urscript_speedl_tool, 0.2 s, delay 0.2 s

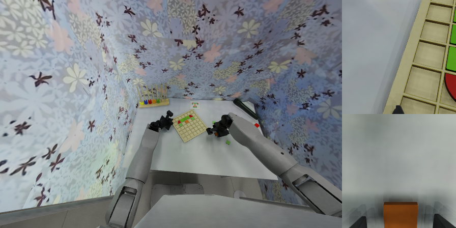R 344 805 337, 0 100 -1, -25 1 97, 48. L 7 805 452, 58 55 60, 71 1 -70, 0. Base. Camera 824, 0 85 53, 100 0 0

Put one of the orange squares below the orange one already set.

speedl(in_tool([-0.005, 0.000, 0.011, 0.00, 0.00, 0.01]), a=5) # right
rq_move(115) # right
speedl(in_tool([0.001, 0.001, 0.001, 0.00, 0.00, 0.00]), a=5) # left
rq_move(255) # left
set_base([0.000, 0.000, 0.00])
